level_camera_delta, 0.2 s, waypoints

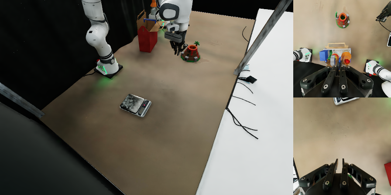R 195 551 823, -1 100 0, -75 0 66, 20. L 49 271 1234, 0 100 1, -38 1 -93, 6. Camera 771, -5 80 60, 100 6 0

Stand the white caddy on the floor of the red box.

R500500500500500500499 L485503515499499500494
